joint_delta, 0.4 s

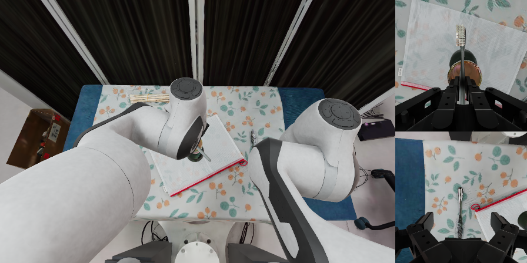R joints -22 -28 27 -157 16 130 123, 367 -222 220, 0 0 -100, -6 100 0, 85. L joints -55 4 30 -137 -6 141 -109, 452 37 161, 0 -2 -100, 68 -73 1, 10. Camera 189 10 864, 40 2 -92, 3 -100 -1

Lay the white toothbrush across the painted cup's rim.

R500500500500500500500501 L495524502520503494484491
